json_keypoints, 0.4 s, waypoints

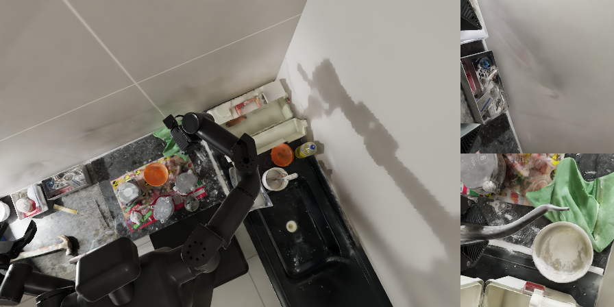R 382 -303 184, -7 -9 -99, 26 -96 7, 17. L 375 452 292, 77 -27 -58, -34 -94 -1, 103. Camera 134 -370 1490, 13 -5 -99, -39 -92 0
{"right": {"points": [391.1, -292.3, 302.8, 377.5, -285.5, 182.3, 387.2, -321.2, 184.9]}, "left": {"points": [282.7, 485.2, 361.5, 353.5, 394.5, 291.1, 395.6, 510.1, 292.1]}}

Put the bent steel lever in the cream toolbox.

{"right": {"points": [373.7, -365.1, 323.9, 376.7, -380.4, 204.5, 389.3, -395.4, 208.4]}}
